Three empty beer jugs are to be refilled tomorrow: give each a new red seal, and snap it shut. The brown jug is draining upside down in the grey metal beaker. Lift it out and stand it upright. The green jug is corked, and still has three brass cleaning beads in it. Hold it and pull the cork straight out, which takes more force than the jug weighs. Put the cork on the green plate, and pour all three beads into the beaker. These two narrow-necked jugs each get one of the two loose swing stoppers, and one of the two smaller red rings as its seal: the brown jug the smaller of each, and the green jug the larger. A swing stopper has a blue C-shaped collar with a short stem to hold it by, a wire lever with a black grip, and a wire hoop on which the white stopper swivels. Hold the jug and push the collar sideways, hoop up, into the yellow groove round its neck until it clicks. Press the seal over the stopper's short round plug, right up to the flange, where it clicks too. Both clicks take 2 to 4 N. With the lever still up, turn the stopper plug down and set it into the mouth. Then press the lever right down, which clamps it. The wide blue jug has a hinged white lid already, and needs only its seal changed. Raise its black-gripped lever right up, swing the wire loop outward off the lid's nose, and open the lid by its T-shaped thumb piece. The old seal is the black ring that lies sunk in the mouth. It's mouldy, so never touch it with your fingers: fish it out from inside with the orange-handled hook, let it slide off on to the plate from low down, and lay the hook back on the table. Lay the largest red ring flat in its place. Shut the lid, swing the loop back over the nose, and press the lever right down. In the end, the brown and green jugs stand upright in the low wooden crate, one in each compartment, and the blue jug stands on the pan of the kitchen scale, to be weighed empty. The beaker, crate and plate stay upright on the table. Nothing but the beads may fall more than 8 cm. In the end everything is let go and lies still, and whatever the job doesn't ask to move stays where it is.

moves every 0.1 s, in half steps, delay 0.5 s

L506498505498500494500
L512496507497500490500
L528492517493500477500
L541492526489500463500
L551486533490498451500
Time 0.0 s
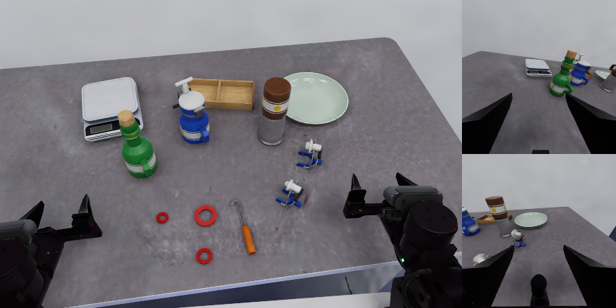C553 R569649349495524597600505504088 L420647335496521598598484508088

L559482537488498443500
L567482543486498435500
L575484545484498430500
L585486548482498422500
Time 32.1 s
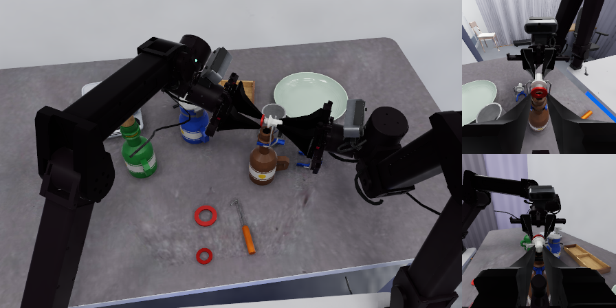C553 R522633369405494530530501595014 L513635371589538474473499404026

hold
L504498499
L506500498
L510500497
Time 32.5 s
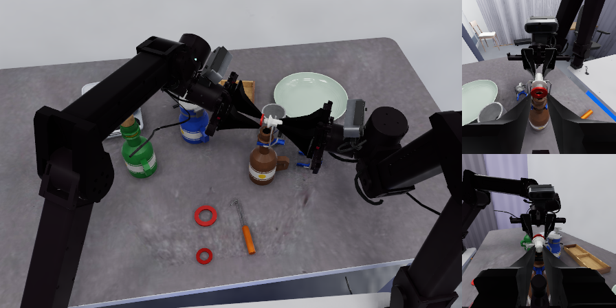C553 R522633369405494530530501595014 L513634372588539475473500404026

L510500497
L512500497499500498500
L515498494
L517498493499500496500
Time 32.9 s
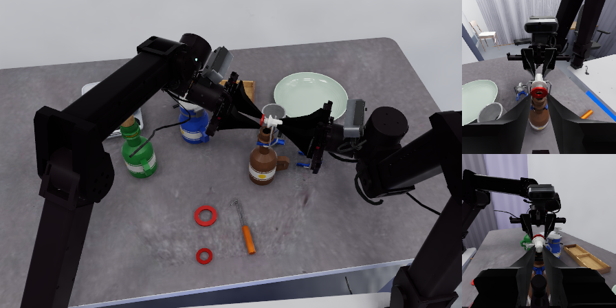C553 R522633369405494530530501595014 L513634371588540475473500404026

L521500492
L513500494
L509500495
L509500495
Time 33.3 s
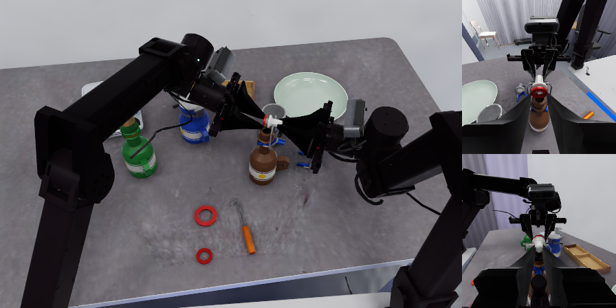C553 R522633369405494530530501595014 L514634371589540476474500403026

L509500495
L509500495
L509500493
L509500493
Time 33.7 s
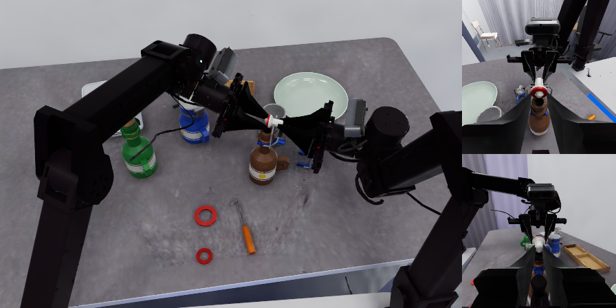C553 R522633369405494530530501595014 L516634371589539476474500403026

L507500494
L507500494
L505498494
L500496494
L500496494499502498514
L500496494499502498509
L499496496
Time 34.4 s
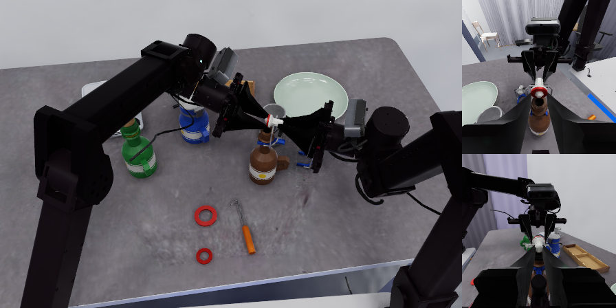C553 R522633369405494530530501595014 L516634371589539477475500403026

L493496504
L490496507
L490496507
L491496505
L495498504
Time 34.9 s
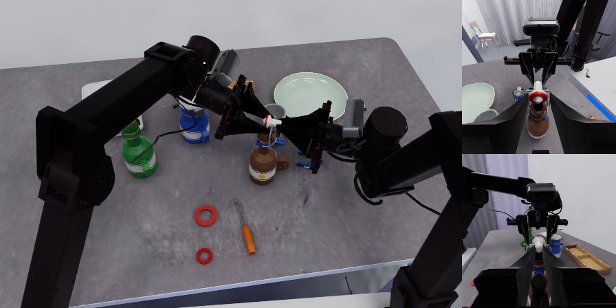C553 R521633369405494529529501596014 L517634369589539475473499404035

L490500503
L483500505
L467506509500496500540
L455512511499494498540
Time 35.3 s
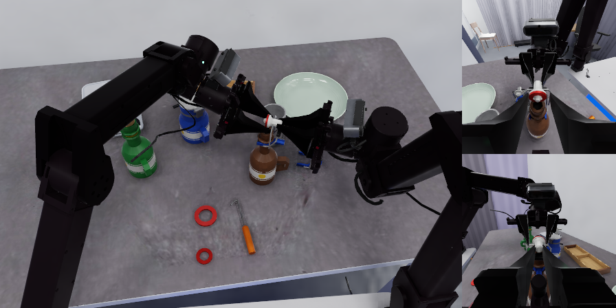C553 R522633369405494530530501595014 L516634370589538475474500404035

L465524508501488496540
L480532502503484495521
L496534501502482493509
L497534503503480495500
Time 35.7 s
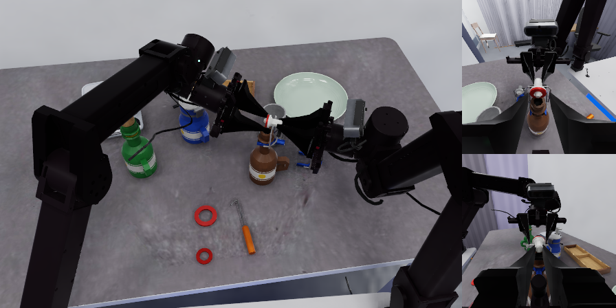C553 R522633369405494530530501596014 L513634371589538476474499403048

L495538506503476495500
L493540506505474494500
L494542508505472494500
L494542508503472495500
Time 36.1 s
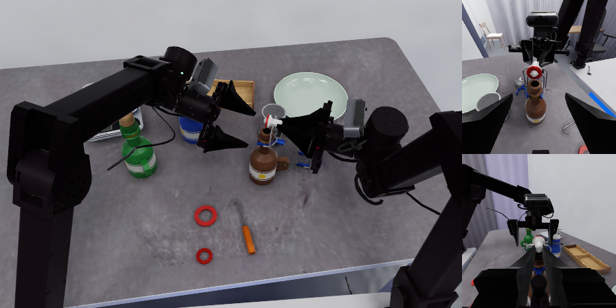C553 R522633369405494530530501596014 L508640370592535483482499402087

L494544508502470493500
L495546504504468493500
L495548504504466493500
L495546504505464490500
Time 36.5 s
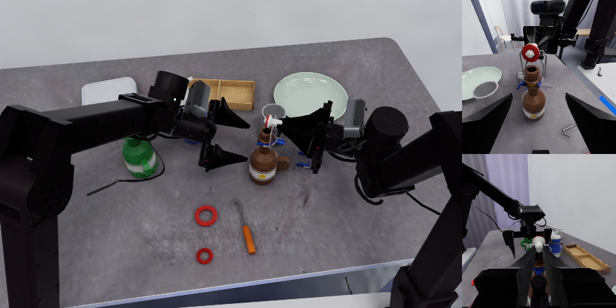C553 R522633369405494530530501596014 L506649368595532496496499400087

L493540506504470491500
L496530507504476493500
L499510511503484495500
L500500508501490498500
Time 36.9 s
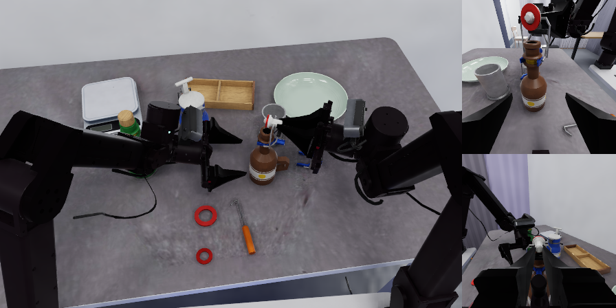C553 R522633369405494530530501596014 L504659366595529513513499401087

L500496508
L500500506
L499500504
L499500504
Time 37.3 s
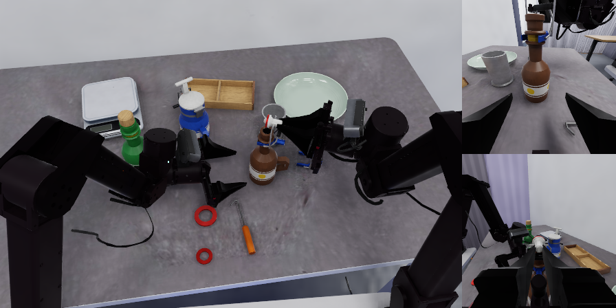C553 R522633369405494530530501596014 L503666366593525526527499404087

hold
hold
hold
hold
